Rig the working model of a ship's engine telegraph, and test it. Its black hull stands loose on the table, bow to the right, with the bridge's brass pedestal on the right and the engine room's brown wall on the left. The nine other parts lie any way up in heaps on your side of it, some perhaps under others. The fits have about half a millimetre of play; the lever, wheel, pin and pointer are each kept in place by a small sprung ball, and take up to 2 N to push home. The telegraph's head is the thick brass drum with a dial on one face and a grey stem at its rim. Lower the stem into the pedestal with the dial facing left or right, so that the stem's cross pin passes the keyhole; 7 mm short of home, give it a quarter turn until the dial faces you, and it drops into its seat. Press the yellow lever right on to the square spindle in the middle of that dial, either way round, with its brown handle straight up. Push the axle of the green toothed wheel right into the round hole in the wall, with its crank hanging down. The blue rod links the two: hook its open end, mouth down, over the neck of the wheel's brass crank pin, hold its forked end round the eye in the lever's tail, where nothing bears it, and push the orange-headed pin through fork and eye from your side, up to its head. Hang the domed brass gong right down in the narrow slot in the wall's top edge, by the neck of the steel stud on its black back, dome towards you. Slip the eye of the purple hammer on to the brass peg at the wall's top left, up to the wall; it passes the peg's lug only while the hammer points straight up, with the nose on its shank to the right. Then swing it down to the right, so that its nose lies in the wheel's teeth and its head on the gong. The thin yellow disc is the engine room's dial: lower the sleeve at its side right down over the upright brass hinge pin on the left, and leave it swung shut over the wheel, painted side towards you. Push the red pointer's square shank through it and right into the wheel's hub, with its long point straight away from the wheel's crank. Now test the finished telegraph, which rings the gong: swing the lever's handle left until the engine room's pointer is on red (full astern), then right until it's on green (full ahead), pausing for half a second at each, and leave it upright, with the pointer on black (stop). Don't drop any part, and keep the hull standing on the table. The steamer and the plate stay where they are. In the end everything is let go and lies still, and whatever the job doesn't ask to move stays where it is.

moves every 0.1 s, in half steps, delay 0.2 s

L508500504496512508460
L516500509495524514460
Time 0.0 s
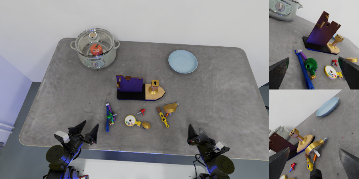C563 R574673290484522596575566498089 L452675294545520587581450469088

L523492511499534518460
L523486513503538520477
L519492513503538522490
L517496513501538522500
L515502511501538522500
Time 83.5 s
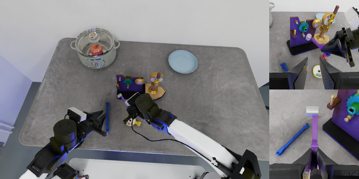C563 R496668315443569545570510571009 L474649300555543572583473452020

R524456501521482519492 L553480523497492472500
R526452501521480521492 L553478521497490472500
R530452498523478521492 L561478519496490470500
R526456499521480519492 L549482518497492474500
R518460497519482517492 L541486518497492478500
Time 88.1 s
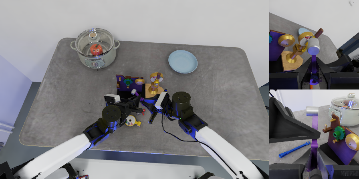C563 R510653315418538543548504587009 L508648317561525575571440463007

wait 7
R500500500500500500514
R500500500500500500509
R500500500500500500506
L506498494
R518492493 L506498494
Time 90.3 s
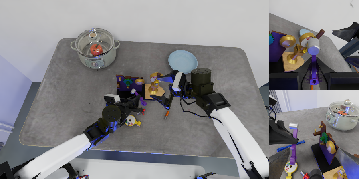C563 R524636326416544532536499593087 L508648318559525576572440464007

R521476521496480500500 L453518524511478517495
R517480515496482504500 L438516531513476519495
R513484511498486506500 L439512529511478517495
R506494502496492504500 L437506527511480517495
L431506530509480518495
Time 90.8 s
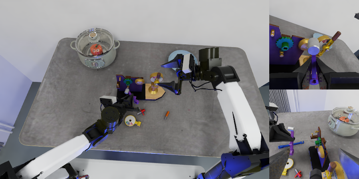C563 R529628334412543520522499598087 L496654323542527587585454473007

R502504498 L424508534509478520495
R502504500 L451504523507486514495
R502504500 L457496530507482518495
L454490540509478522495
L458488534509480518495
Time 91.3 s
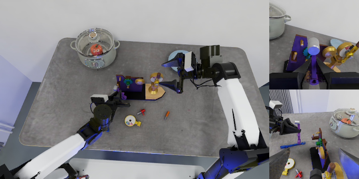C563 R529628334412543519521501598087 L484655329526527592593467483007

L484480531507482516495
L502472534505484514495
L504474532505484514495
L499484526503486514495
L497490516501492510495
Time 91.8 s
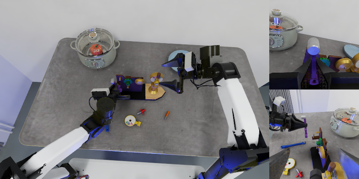C563 R529628334411543518521501598087 L481651336513526596597478493007

L497492514500494506495
L499494516
L497496518
L497494518
L497494518
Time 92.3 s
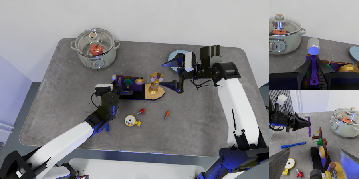C563 R529628334411543518521501598087 L482650340508526596598482497007

L499494518
L501496514
L500496508
L500496504
L498496502
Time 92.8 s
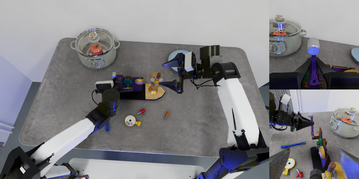C563 R529628334411543518521501598087 L482650343508526596598482497007

L498496502
L498496502
L498496502
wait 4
L502500502
L502500506
L502500506
hold
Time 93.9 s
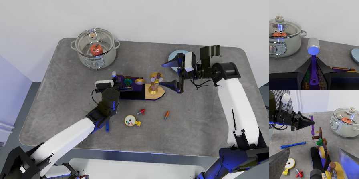C563 R529628334411543518521501598087 L482649343507526596598482497007

hold
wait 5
L500500506
L501500510
L501500510
L500498506
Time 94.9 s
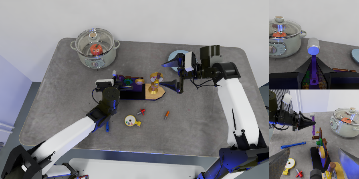C563 R529628334411543518521501598087 L482650345507526596598482497007

L500498506
L500498506
L500500506
L500498504
L500498506
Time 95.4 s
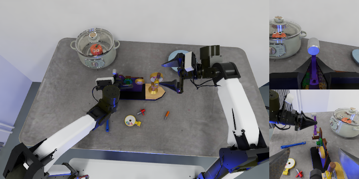C563 R529628334411543518521501598087 L482649346507526596598482497007

L500498506
L500498506
L500498506
L500500508
L501500510
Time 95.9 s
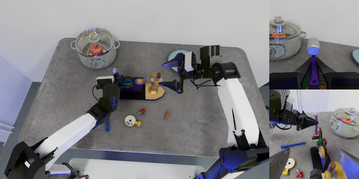C563 R529628334411543518521501598087 L482650348507526596598482497007

L501498512
L501498514
L501498510
L500498506
L500498504
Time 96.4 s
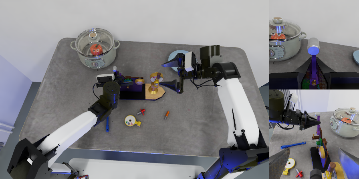C563 R529628334411543518521501598087 L482650350507526596598482497007

L500498504
hold
hold
hold
hold
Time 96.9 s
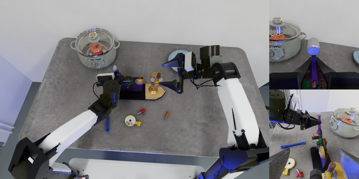C563 R529628334411543518521501598087 L482650351507526596599483497007

L504498500501500512495
L510500499501502524495
L508500500501500520495
L510500499501500522495
L512500499501500526495
L514500499502500532495
L514500499502500534495
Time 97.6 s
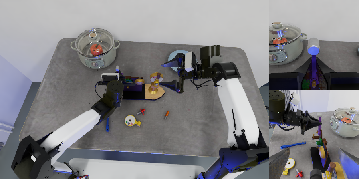C563 R529628334411543518521501598087 L485649351503527596600503496007

L512500499501500528495
L512500499501498526495
L512502499501498528495
L510502499501500526495
L512502499501500528495
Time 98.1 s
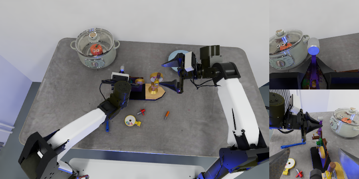C563 R529628334411543518521501598087 L488650351497526596597524497007

L512504499502500530495
L510502499503498526495
L510504499503498526495
L512504499501498528495
L510504499501500524495
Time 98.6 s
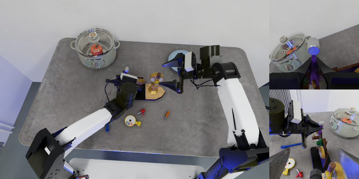C563 R529628334411543518521501598087 L490651351492524597589545497007

L510506499501500526495
L510506499502500530495
L510504499501500526495
L508506500503498526495
L510506499503498528495
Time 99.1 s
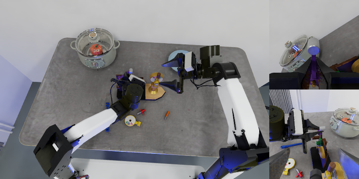C563 R529628334411543518521501598087 L493653351487521597575566496007

L508504500503498524495
L508506500501500526495
L508508500501500528495
L506506500503500524495
L506506500503498526495
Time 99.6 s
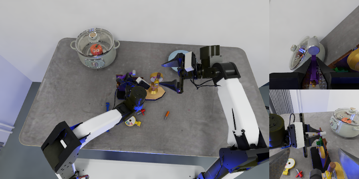C563 R529628334411543518521501598087 L495655350482517597558581497007

L508508502503500528495
L506508502501500524495
L504508500501500524495
L504510500503500528495
L504508500503500526495
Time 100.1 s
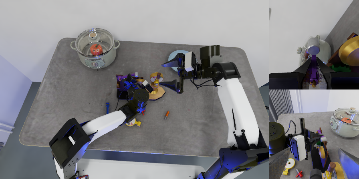C563 R529628334411543518521501598087 L496657350479512597540592498007

L502508500501500524495
L502508500501500524495
L502504500503500516495
hold
hold
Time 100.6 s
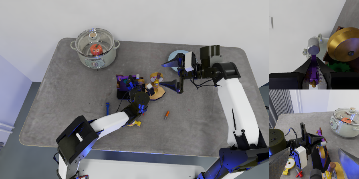C563 R529628334411543518521501598087 L497660350477507597523597498007

hold
hold
hold
L500498500500500498514
L500498500500500498509
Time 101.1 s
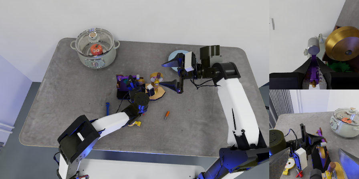C563 R529628334411543518521501598087 L497659350477507597523597499007

L500500500500500500505
hold
L505504478
L510504455
L495514444490492491500
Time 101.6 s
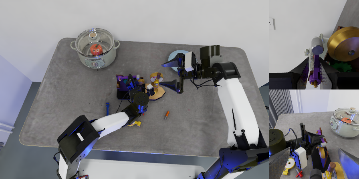C563 R529628334411543518521501598087 L497659350478506597523597499016

L473524447479482479500
L458536462473474475507
L459544472471474475507
L457542476473476475500
L455540476473476473500
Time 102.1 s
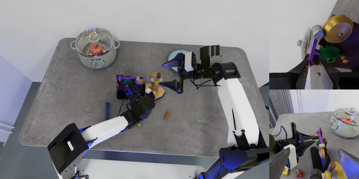C563 R529628334411543518521501598087 L493663340468526591539591488022

L461538476473476471500
L461536474473476473500
L461536474471476473500
L463536474471476475500
L465536474471476475500
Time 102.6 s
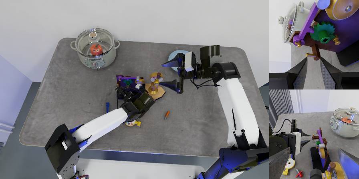C563 R529628334411543518521501598087 L485669336462549578559578480022

L467534472471476475500
L467532474473476475500
L469530474473476475500
L469528474473476475500
L469524474473478475500
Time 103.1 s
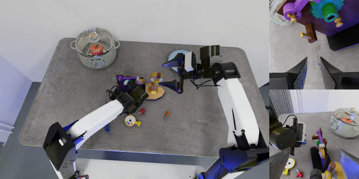C563 R529628334411543518521501598087 L478676330463574555580556479022

L471524471471478475500
L473524471471478475500
L475524471471478475500
L475522471473478475500
L475520471473478475500
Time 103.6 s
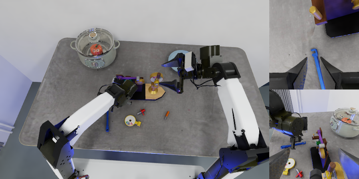C563 R529628334411543518521501598087 L472682326474591532594532485022

L475522471471478475500
L474524467469478476500
L476524465469480476500
L482530467471480477500
L486532471475484481500
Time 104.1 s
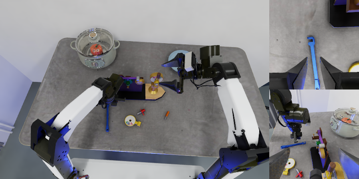C563 R529628334411543518521501598087 L467685322490599511599510498022

L489530473479486485500
L493528480486492493500
L495524488492498498500
L497522490
L495520490
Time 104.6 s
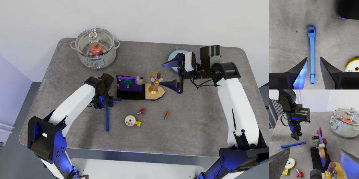C563 R529628334411543518521501598087 L466691319501600499600499507022

L495520490
L495520490
L496516492
L495510490
L495508490
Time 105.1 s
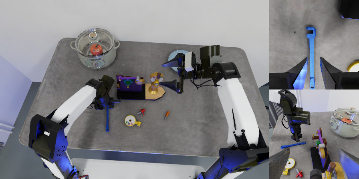C563 R529628334411543518521501598087 L466695319502600499600498507022

L494506490
L494506490
L493506488
L495504488
L496502492
L496502494
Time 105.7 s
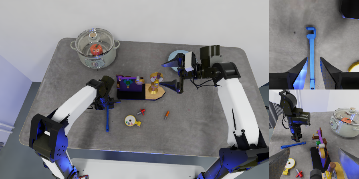C563 R529628334411543518521501598087 L465695318501600499600499507022

L498502496
hold
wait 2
L498518498
L498536496498502502500
L500540500
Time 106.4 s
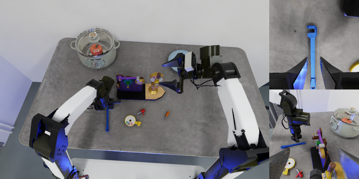C563 R529628334411543518521501598087 L465696317500600497600500507022

L502536504
L502526506
L502520506
L502514506
L502512504
